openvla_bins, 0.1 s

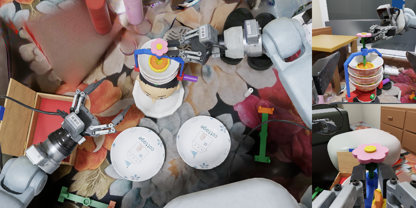R 10 -135 1037, -98 7 19, -3 -98 20, 16. L -94 -27 996, 73 -68 5, 68 72 -15, 90. Camera 1436, 0 -21 -98

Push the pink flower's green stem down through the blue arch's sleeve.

128 129 130 128 128 128 0 128 128 128 128 128 128 228
